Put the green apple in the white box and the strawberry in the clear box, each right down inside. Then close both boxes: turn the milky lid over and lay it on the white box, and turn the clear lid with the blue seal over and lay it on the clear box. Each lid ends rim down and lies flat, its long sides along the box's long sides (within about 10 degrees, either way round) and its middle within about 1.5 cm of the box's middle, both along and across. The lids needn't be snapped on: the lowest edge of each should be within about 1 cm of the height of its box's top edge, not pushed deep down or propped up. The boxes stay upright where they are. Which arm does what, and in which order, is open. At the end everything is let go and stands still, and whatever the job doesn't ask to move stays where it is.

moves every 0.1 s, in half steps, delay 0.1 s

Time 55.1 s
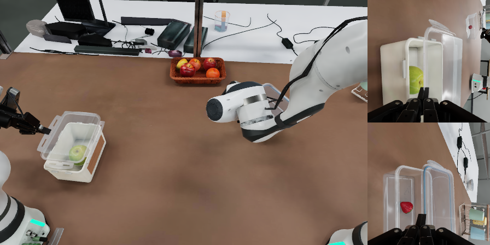C551 R578686424562555556548417528001e600565329 L373680385583556495556417494002e358548322

R495518491 L492490462498504495498
R496514494 L497490466497504497498
R498512495 L498490469497504497498
R497510497 L498490469497504497498
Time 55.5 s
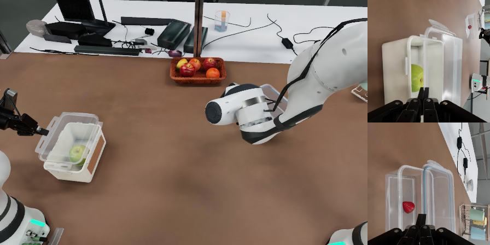C551 R577687423562554556548417528001e599565330 L372680384583556496556417494002e357548322

R496508498 L498490469497504497498
R497504501 L498492473
R498500504 L499492482
R498498506 L501494492
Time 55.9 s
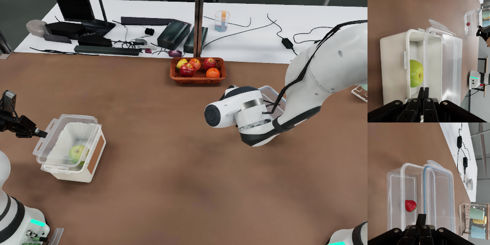C551 R577689422563554556547416527001e598566330 L371680381584554494554416494002e357548322

R498498504 L502494496
L503494499
L500496500
hold
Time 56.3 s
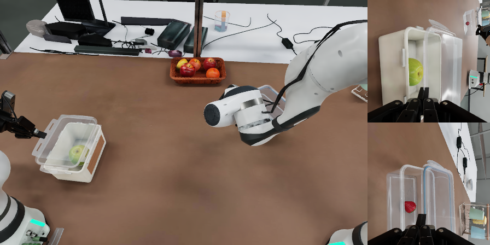C551 R577688423563554557548416527001e598566330 L371679380584554494554416494002e358548321

hold
hold
hold
hold
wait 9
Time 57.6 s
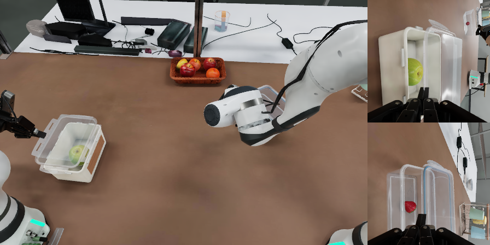C551 R577688423563554556547416527001e598566330 L371679380584555494554416494002e358548320

R499508502 L501510503
R499516502 L500518504499500497498
R498530504 L501532507
R498538504497498501499 L501542507500500496498
R498540506 L500548511
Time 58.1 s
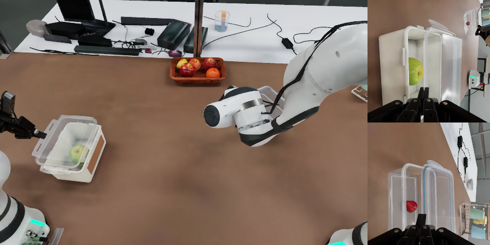C551 R577690423563554556547416527001e597567331 L371680380584554493554416495002e357548321

R495532507 L501538513504500495498
R495528507 L502534516506500496498
R493526506 L502528520506500496498
R493526506502500505499 L501526522506500496498
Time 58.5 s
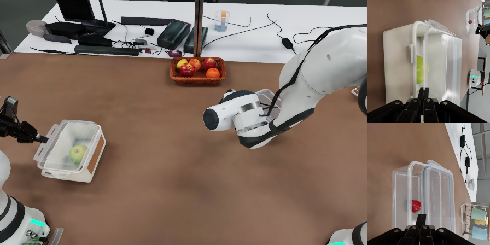C551 R577694423564553556546416529001e596569333 L371684379584554492554416496002e355549325

R493528506502500505499 L503528523508498497498
R493524506502500505499 L503524523508498497498
R494524504502498505499 L506524522508498497498
R494522504502498505499 L504524521506498496498
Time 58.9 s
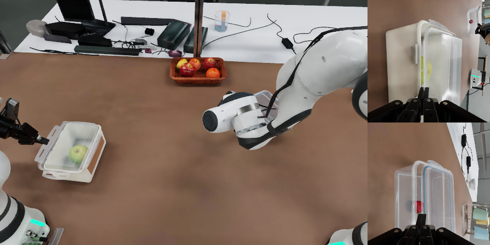C551 R577696423564553556546416528001e595571334 L371687379584553492553415496002e353550328

R496518505502498505499 L504522521505498498498
R495516502 L504520521505498498498
R495514502 L504516521505498498498
R496512500 L505516519507500499499
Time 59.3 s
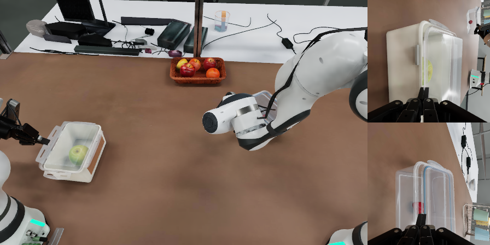C551 R577697423564553556546415528001e594572334 L371688379585553492553415496002e352550329

R496512500 L505514519507500499499
R497512501 L506514518507498499499
R498510499 L505512515
R499508497 L504508510
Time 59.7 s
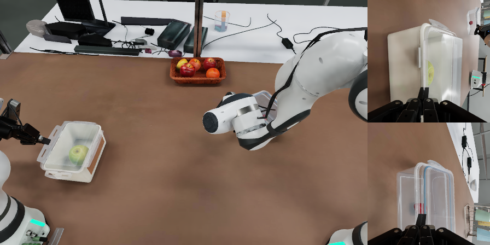C551 R577698424563553557547416527002e594572335 L371689380585553494553415495002e352551330

R500508496 L501502507
R500508496 L500498504
R500506496 L498496504
R500506496
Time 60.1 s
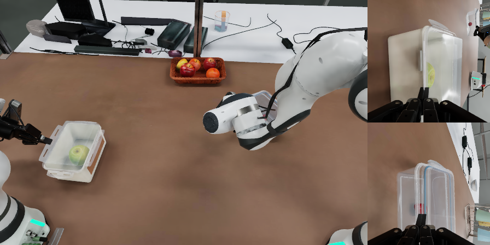C551 R576698424562554557547416527002e594572335 L372690381585552494552415494002e351551332

R500506496
R500506496
R500506496497500501540 L500498500500500500540
R500506496497500501540 L500498500500500500540
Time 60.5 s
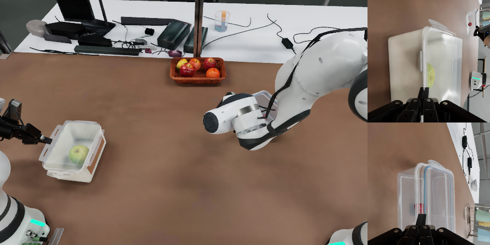C551 R576698424562554557547416527002e594572335 L372690382585552495552415494003e351551332

R494502493497500501540 L494494500500500500540
R495490491498500499540 L487490499498500499540
R480470485501502498540 L470480498498500499540
R465454479501502498540 L455468498498500499540
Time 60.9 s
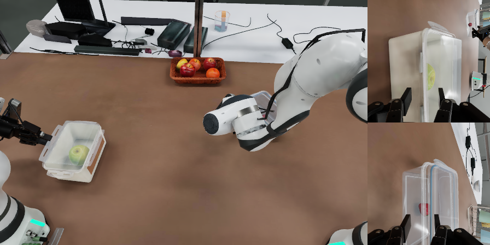C551 R576701423561555557548417529047e594572335 L371690382585553495552415493051e350551332

R450428468501502498536 L439448496496500500531
R445402461501504498523 L428432491496502500518
R451374462502504496510 L431408488495502502505
R461356464500504496500 L439388485494502504500
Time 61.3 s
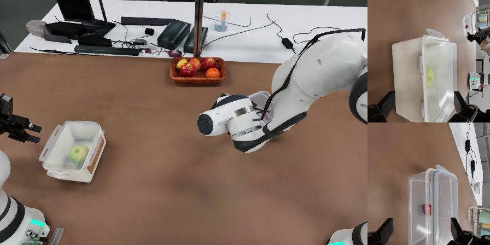C551 R568696421560555558549418529089e594571333 L364684385586551496551414492089e350551330

R478370469498504495500 L454396481494500504500
R491392475497506497500 L468412478493500506500
R502426479497506497500 L480444474491500505500
R509452480498506495500 L487470473491500505500
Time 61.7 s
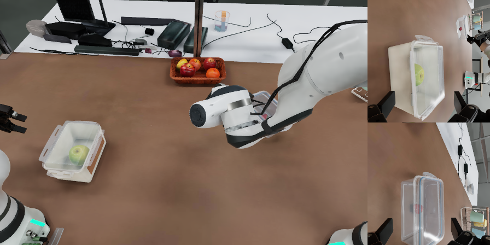C551 R562682419560555558549417528089e596566327 L358671386586551497550414491089e353549324

R512468481496504494500 L490486472490502504500
R511474479496504494500 L492494473490502504500
R511474479496504494500 L492494473490502502500
R511474479496504494500 L491494475490500502500
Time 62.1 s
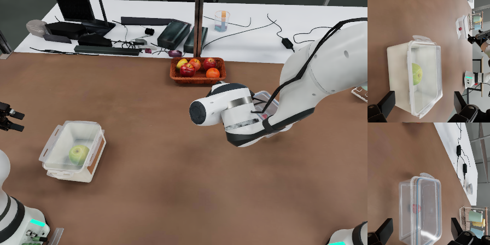C551 R563680419560555558549417528089e597565326 L358669386586552496551415491089e354549322

R508474482497504497500 L491492479492500503500
R503476488 L493492486
R503484493 L497492492
R503492497 L501494498
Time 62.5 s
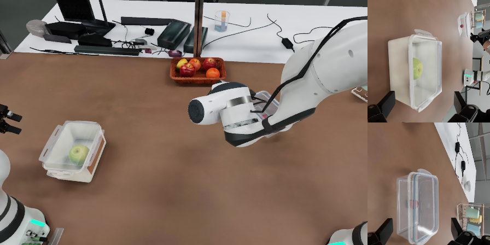C551 R563677416562555556548417528089e597564325 L357668383585552494552415494089e354549321

R504500500
R503506499
R502506501 L503504497
R499504502 L503506497
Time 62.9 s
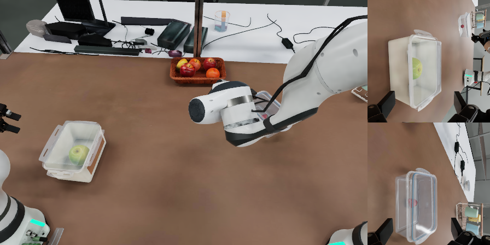C551 R564676416562554556548417528089e598563324 L356667383585553494552415494089e355548320

R498504504 L503504499
R498502504 L502504501
R498502504
R498502504
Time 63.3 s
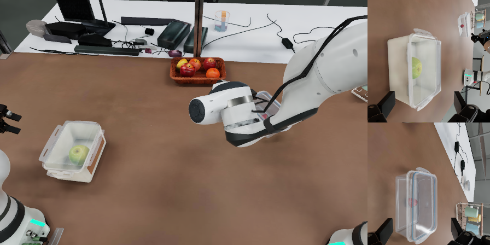C551 R564676416562554556547417528089e598563324 L357667383585552494552415494089e355548320

R498502504
R498502504
R498502504
R498502504
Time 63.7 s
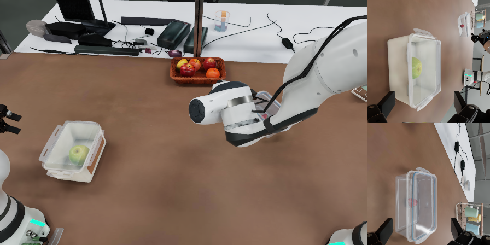C551 R564676416562554556547417528089e598563324 L357667383585552494552415495089e355548320

R498502504
R498502504
R498502504
R498502504
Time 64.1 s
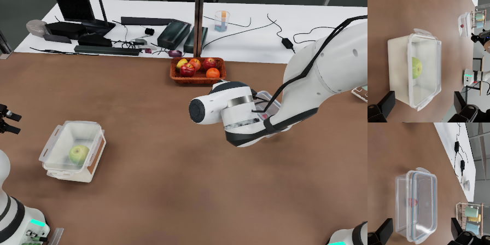C551 R564676416562554556547417528089e598563324 L357667383585553494552415494089e355548320

R497502503
R497502503
R497502503
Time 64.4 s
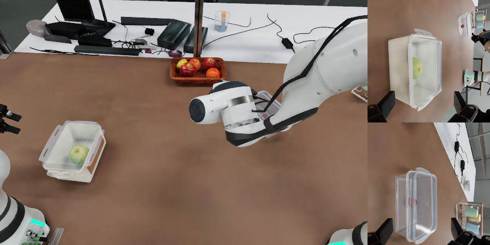C551 R564676416562554556548417528089e598563325 L357668383585553494552415494089e355548320

R497504501
done
